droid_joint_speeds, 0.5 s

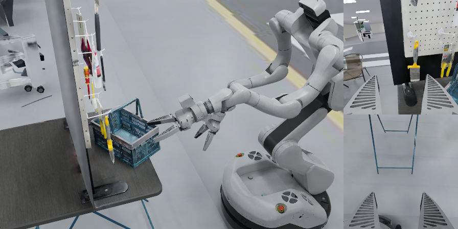R joints -67 1 1 -101 0 -54 0, 441 -229 -170, 51 1 -86, -2 -100 -2, 119. L joints 16 2 4 -88 2 50 -5, 864 194 324, 95 -8 -31, -10 -99 -7, 118. Base. Camera 1249 1463 1315, -29 -77 -56, -94 35 0

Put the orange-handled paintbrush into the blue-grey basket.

[0.00, 0.00, 0.00, 0.00, 0.00, 0.00, 0.00, 0.01, 0.00, 0.01, 0.00, 0.00, -0.01, 0.00, 0.01, 0.01, 0.020, -0.013, 0.000]
